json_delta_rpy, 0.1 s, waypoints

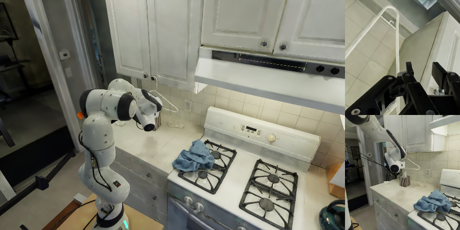R 665 259 363, 76 65 8, -46 44 77, 30. Camera -342 -504 980, 76 39 -52, 46 -89 0

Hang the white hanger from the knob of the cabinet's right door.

{"arm": {"position": {"x": -15.9, "y": -7.4, "z": 3.0}, "rotation": {"roll": 0.8, "pitch": 0.5, "yaw": -1.6}, "grip": 0.35}}
